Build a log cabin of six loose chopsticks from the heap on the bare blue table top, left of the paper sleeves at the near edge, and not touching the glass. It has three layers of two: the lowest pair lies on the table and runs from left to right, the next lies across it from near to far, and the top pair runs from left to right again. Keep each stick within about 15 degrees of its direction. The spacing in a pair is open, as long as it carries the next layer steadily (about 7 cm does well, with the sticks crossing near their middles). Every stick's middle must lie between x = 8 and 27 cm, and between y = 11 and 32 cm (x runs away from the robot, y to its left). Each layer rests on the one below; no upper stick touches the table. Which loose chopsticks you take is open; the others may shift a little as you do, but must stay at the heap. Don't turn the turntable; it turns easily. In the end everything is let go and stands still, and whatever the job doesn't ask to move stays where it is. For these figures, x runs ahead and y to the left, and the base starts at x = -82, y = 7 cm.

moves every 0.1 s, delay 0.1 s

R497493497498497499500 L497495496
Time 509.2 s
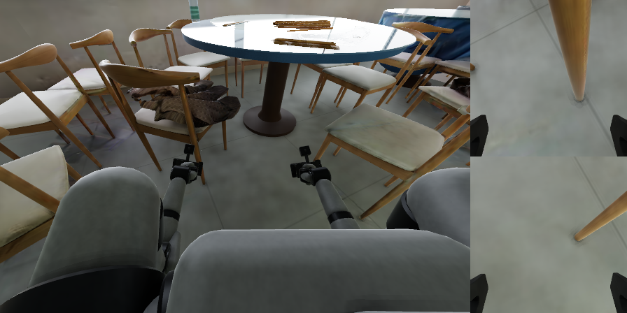C547 R589658382516566574597476501089e578605265 L444657384486566574598521499089e456604265

R493486494495494499500 L493489492499501500500
R490474491491490498500 L487481484
R487468488488487497500 L482476478497502500500
R486461489489486496500 L482475476497502500500
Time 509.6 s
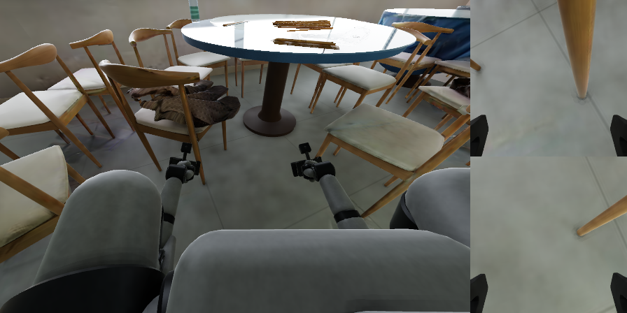C547 R587651378511572568596475512089e583603264 L441651380487566574598522498089e453604261

R487460489489486496500 L483475477497502500500
R487462488488486496500 L484476477497502500500
R488462488488486496500 L484475477497502500500
R489460489489486496500 L483475476497502500500
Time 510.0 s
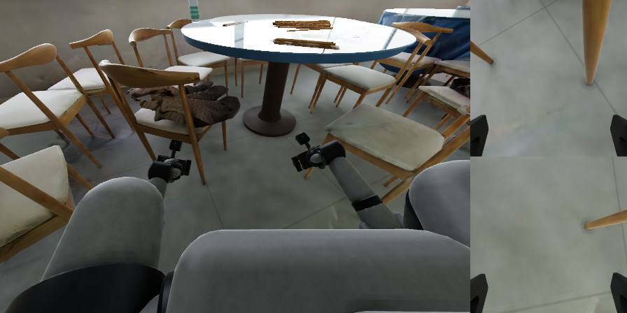C547 R581636374502582557590474535089e595593268 L434640371488568572597522495089e446603253

R489460488488486496500 L484475476497503499500
R489460488488486495500 L485475477497503500500
R490458489489487495500 L485475477497503500500
R490457489489487496500 L486475477497503500500
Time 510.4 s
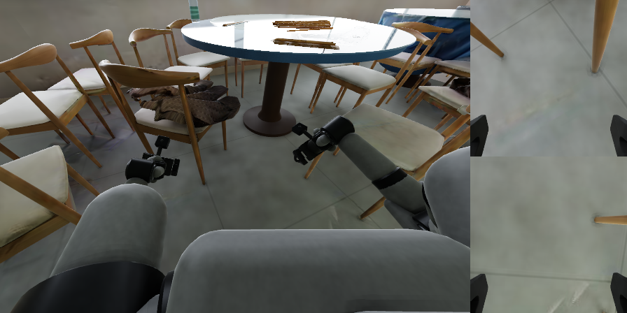C547 R575621368497591542580477556089e606576276 L428629362490571570597522491089e439600246

R491458488489487496500 L485475477497502500500
R492458489489487495500 L487475477497502500500
R494458489489488495500e502425514 L486475477497503500500
R493456490489488495500e495424510 L487475477497503499500
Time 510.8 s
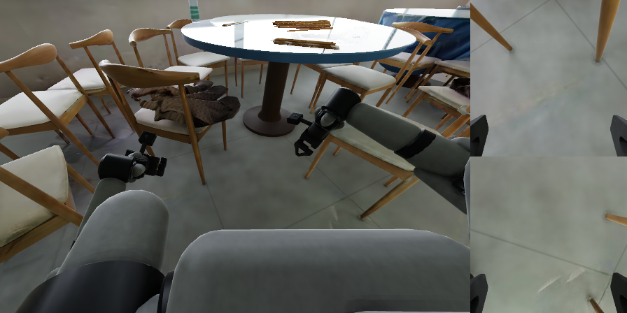C547 R569606362495597525565485574089e610552283 L421618353492573568597522488089e434596240

R493452493490488496500 L486476477497502500500
R492452495491487496500 L487476478497503500500
R491454494491487495500 L487476477497503500500e483480484
R491463495493489496500 L490481482497502500500e486481487
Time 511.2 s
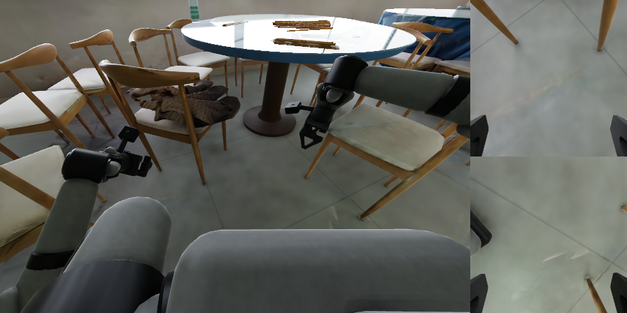C547 R567591356497600506551497586089e607526285 L415607344494575566596522484089e429591235

R491471498496492497500 L493487486497502500500
R496487499498496498500 L498495492
R499499498 L499498497
R500502499 L502502499
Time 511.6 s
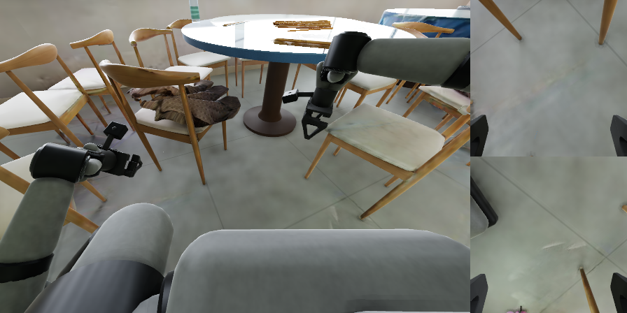C547 R564581355500600501542499591089e603515284 L411602340494576565596522482089e425587232

R501502499 L502502499
R501503499 L502502499
R501503499 L502502499
L502501499
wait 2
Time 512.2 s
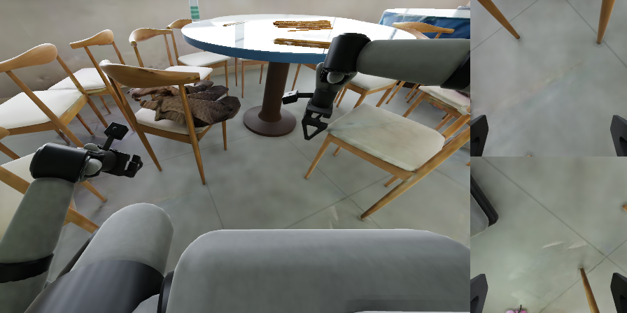C547 R564581355500600500542499591089e602515284 L412602339495576564596522482089e425586232

R500493500e499493501 L500493500e501494499
R500486500e499486501 L500486500e501487499
R499480501e500481501 L497480501e502482499
R498477500e501478502 L498476501e503478499
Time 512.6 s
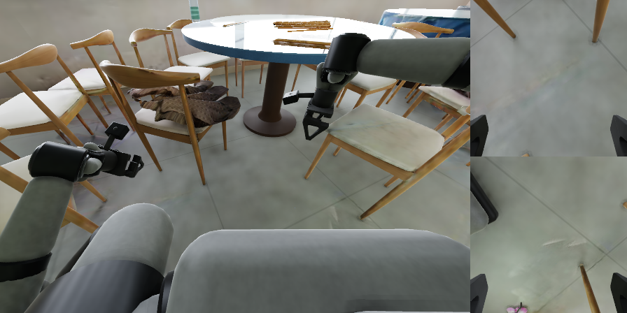C547 R565580355501600500542500591089e602514284 L413601339497577563596520481089e424585232

R498476501e501477502 L497475501e504476498
R498477500e502476503 L497475501e505475498
R499477500e501476502 L499475501e504475498
R498476500e502476502 L497476501e505476498
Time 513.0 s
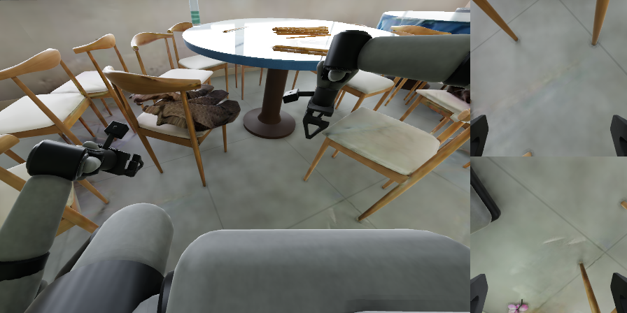C545 R563577358501600500543500590089e600511287 L412598343497577563596520480089e421582236

R499477500e502476503 L497474501e506475498
R499478499e502476502 L499475501e504474498
R499478500e502477502 L498476501e505476497
R498477499e502476503 L496475501e506474497
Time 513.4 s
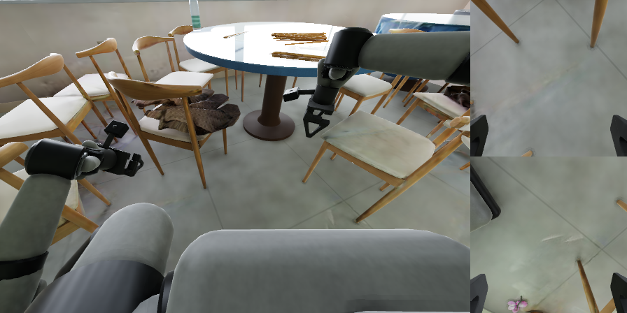C546 R564579357501600500542499591089e601514286 L412600342497577563596520480089e422585235

R499477499e502476502 L498474501e505474498
R499476500e501476502 L499475501e504475498
R499476501e502476502 L498476500e505477498
R499476500e502476502 L497475501e505475498
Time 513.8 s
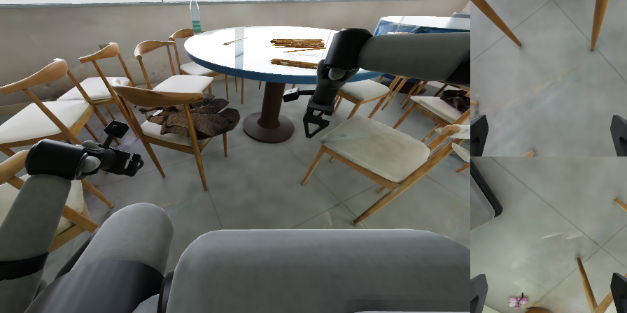C546 R562577356501600500542500591089e598511285 L410598341497577564596520480089e420582234

R499477499e502476502 L499475501e504475498
R499477500e502477502 L497476501e505476498
R499477500e502476503 L496475500e506475497
R499478499e502476502 L500475501e505474498
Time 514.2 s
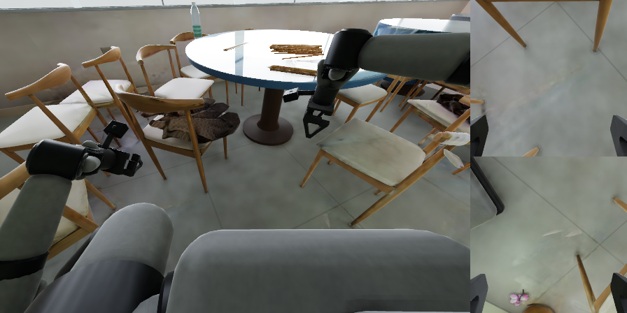C546 R562578357501600500542500591089e599512285 L410599341496577564596521480089e420583234

R498477500e502476502 L498476501e505476497
R498477499e502475503 L497475501e506474497
R499477499e502476502 L498475501e505474497
R499476500e502476502 L499475501e504475498
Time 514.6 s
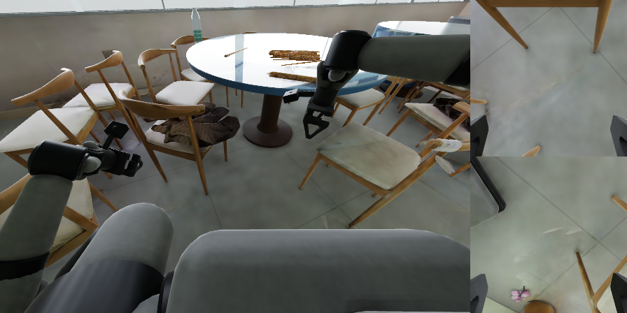C546 R564579355501600500544500590089e599513283 L411600343498577563595521479089e420584235

R499476500e502477502 L497476501e505477498
R499477499e502476502 L497475500e505475498
R499477499e502476502 L500475501e504475498
R499477500e502476502 L497476501e505476498
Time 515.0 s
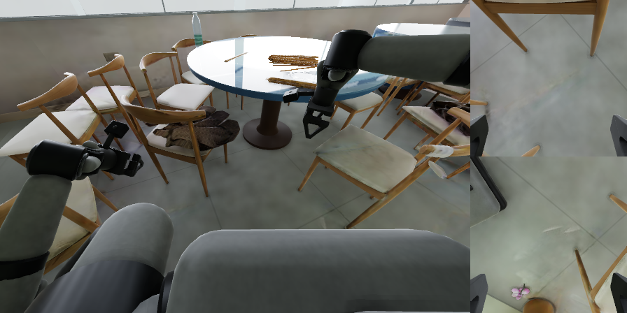C547 R565574358501600500542499591089e602509287 L413595342497577564596520480089e424580235

R499477499e502476503 L497475501e506475498
R499477499e502476502 L499475501e504474498
R498477500e502477503 L498476501e506476497
R499477499e502475503 L496475501e506474497
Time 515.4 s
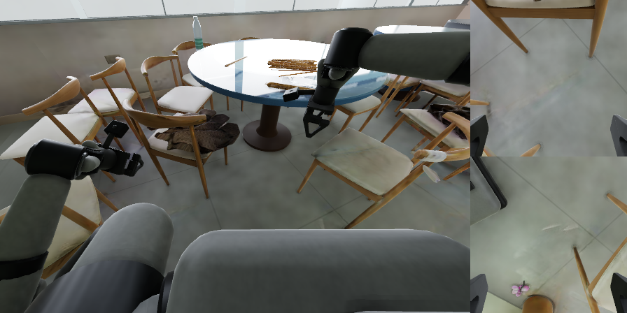C546 R564578357501600500542499591089e601513286 L412600342497577563596520480089e423584235

R499477499e502475502 L499474501e505474498
R499476500e502476502 L499474501e504475498
R498476501e502477502 L497476501e505477498
R499477499e502476502 L497475501e505475498
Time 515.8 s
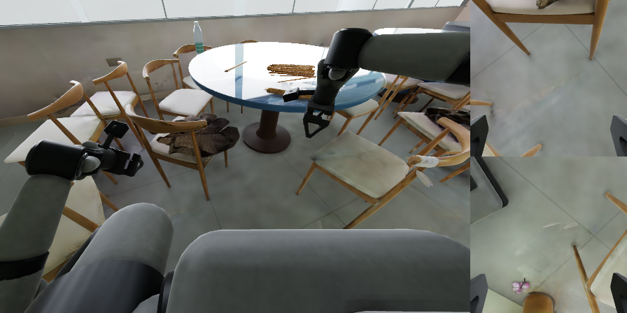C546 R561577357501600500543499590089e598512286 L409598344497577564596520479089e419583236

R499476500e502476502 L500475501e504475498
R498476501e502476502 L497476501e505476498
R498477499e502476503 L497475501e506475497
R499477499e502476502 L500475501e504474498
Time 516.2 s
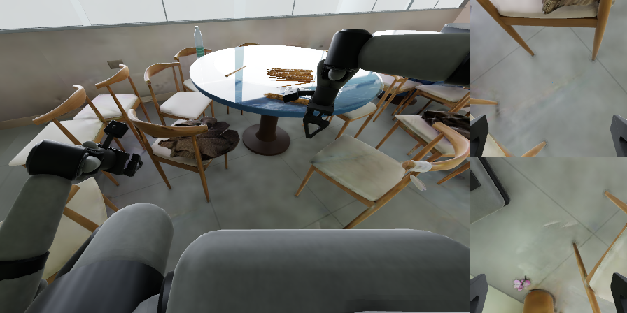C546 R562579359501600500542500591089e599513287 L410600343496577563596521480089e421584236

R499477500e502476502 L497476500e506476497
R499477499e502475503 L496475501e506474497
R499477499e502476502 L499475501e505474498
R499476500e502476502 L500475501e504475498
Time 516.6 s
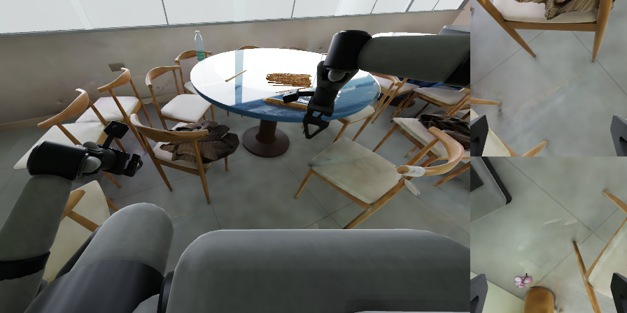C546 R558582361501600500542500591089e595516290 L406603344496577564596521481089e417587237

R499476501e502477502 L498476501e505477498
R499477499e502476502 L497475500e505475498
R499477499e502476502 L499475500e504475498
R499476500e502477502 L497476501e505476498
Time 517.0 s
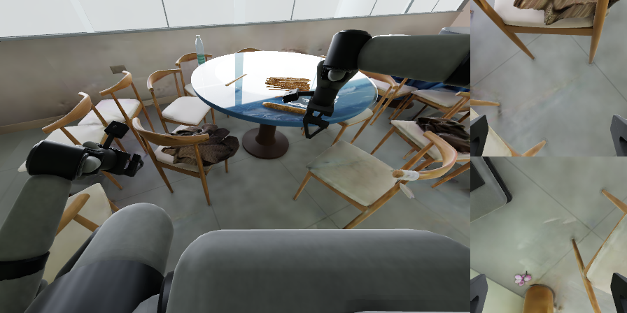C546 R562583354501600500542499591089e600517283 L411604337497577564596520481089e422588230

R499476500e502476503 L497475501e505475498
R499477499e502476502 L499475501e504474498
R498477500e502476502 L497476501e506476497
R499477500e502475503 L496475501e506474497
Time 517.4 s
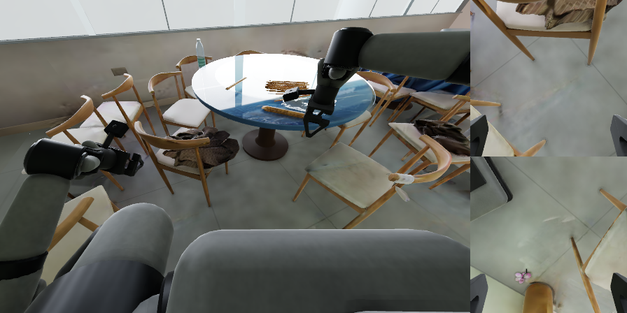C546 R562578362501600500541499591089e600512291 L411599343496577563596520482089e422584237

R499477500e502475502 L499475501e505474498
R499476500e502476502 L500474501e504475498
R498476500e502477502 L497476501e505477498
R499477499e502476502 L497475500e505475498
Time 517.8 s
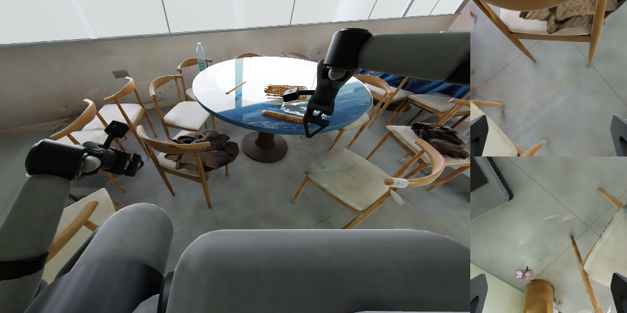C546 R564579356501600500542500591089e601513285 L412600340497577564596520480089e422585233

R499477500e502476502 L500475500e504475498
R499482501e502482502 L497482501e505482498
R499490500e502489502 L496488501e506488498
R499495500e502494502 L498494501e505493498
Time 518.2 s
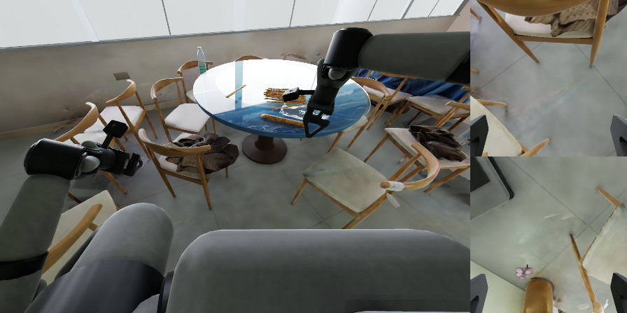C546 R563579358501600500542499591089e600514287 L411600342496577564596520481089e422585235

R499497499e503496502 L499497501e506495498
R499498499e503497503 L498497501e506496498
R499498499e503497503 L498497501e506496498
R499498500 L499497500e505495497
L500498500e505495498
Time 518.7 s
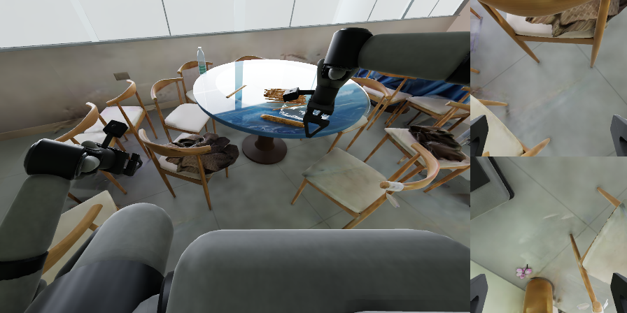C546 R563579358501600500542499591089e600514287 L411600342496577564596521481089e422585235

L499498500e506496497
L499497501e506496498
L500498500e505495497
L500498500e505495497
Le506496497
Le506496498
Le505495498
Le505495497
Le505495498
Le506496498
Le506496498
Le505495498
Le505495498
Le505495498
Le506496498
Le506496498
Le505495498
Le505495498
Le505495498
Le506496498
Le506496498
Le505495498
L501498500e505495498
L500498500 B505498501
B510497502
L500498500 B514495503
B517494504
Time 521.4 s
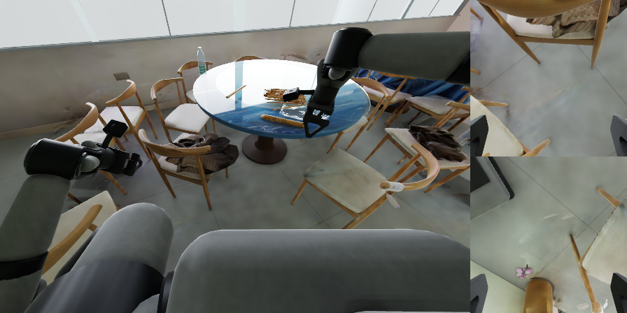C546 R563579359501600500542499591089e600514288 L411600343496577564596521481089e422585235

L500498500 B518493504
B518493504
B518493504
L499498501 B518493504
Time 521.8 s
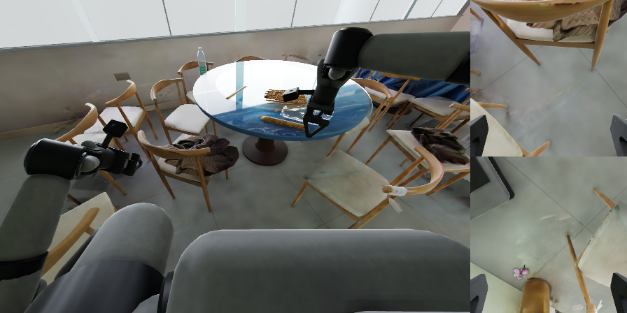C546 R562579359501600500542499591089e600514288 L410600342495577564596521482089e422585235

B518493505
B518493505
B518493504
B518493504
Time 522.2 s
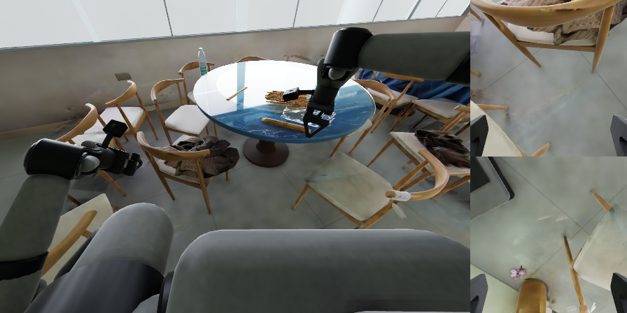C545 R561577359501600500541499591089e598511288 L409598342495577564596521482089e421583235

B518493504
B518493504
B518493504
B518494504
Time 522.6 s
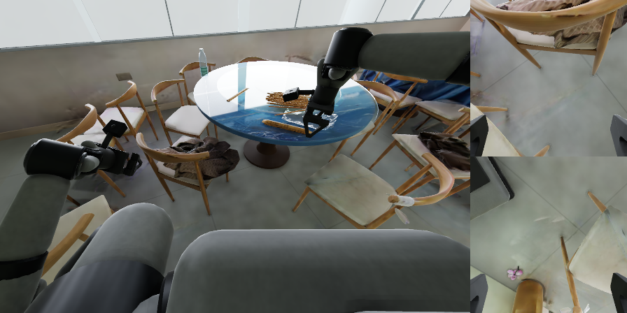C546 R562580357501600500542499591089e599514285 L410601341496577564596521481089e421586234

B518494504
B518493504
B518493504
B518493505
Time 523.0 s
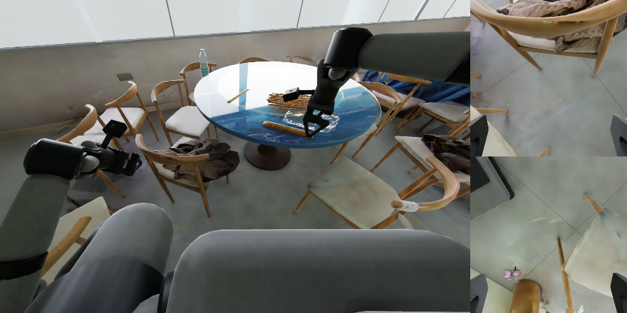C546 R561578358501600500542499591089e598512286 L409599342496577564596521481089e420584235

B518493505
B518493505
B518493504
B518493504
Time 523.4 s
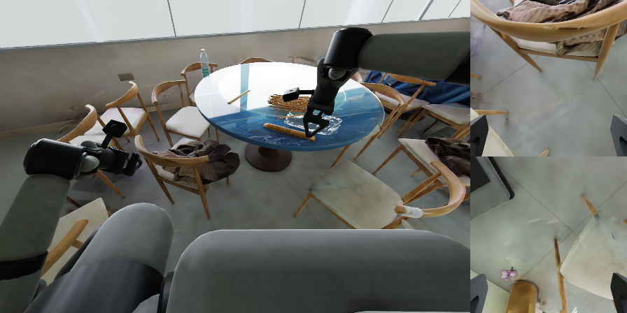C546 R563578356501600500543499590089e599513284 L410599342497577564596521480089e420584234

B518493504
B518493504
B518493504
B518493504
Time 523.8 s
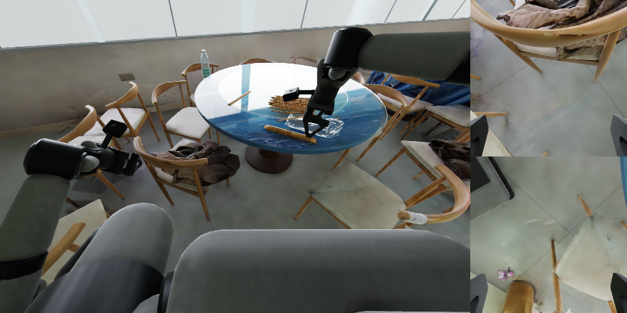C545 R562575358501600500542499591089e598509287 L409596342496577564596521481089e420581235

B518493504
B518493504
B518493504
B518493504
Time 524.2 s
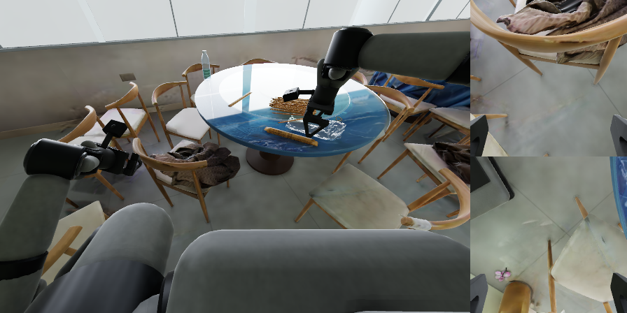C547 R562579357501600500542499591089e599514285 L410600341496577564596521481089e421585234

B518493504
B518493505
B518493504
B518493504
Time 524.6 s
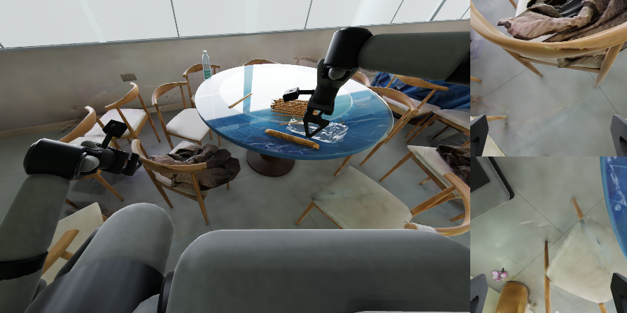C546 R564578357501600500542499591089e601513286 L411599341496577564596521481089e422584234

B518493505
B518493504
B518494504
B518494504
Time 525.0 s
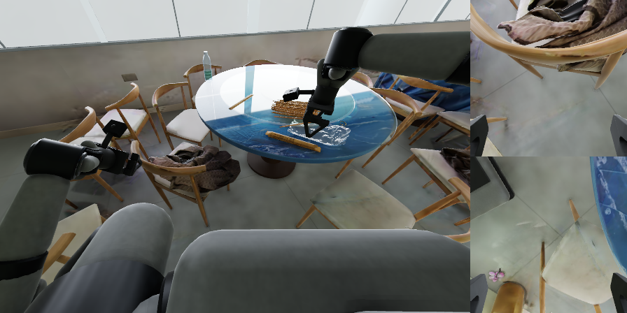C545 R561578359501600500542499591089e599513288 L409599342495577564596521482089e421584235

B518493504
B518493504
B518493504
B518493504
